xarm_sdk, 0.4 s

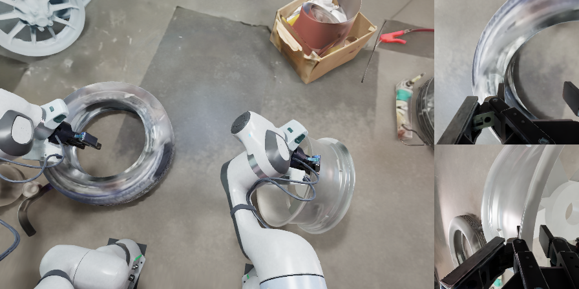R 404 -348 373, -10 -76 -64, 1 64 -76, 24. L 376 409 326, 0 -33 -94, -3 94 -33, 71. Camera 188 -71 1161, 31 5 -95, 17 -99 0
right.set_servo_cartesian([404.2, -347.6, 373.2, -130.0, -3.2, 175.2])
right.set_gripper_position(229)
left.set_servo_cartesian([376.3, 409.4, 325.7, -160.5, -0.5, -178.5])
left.set_gripper_position(688)

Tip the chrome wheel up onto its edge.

right.set_servo_cartesian([430.1, -294.9, 362.4, -121.8, -3.1, 176.7])
right.set_gripper_position(4)
left.set_servo_cartesian([381.0, 435.8, 333.2, -159.9, -1.1, -180.2])
left.set_gripper_position(684)
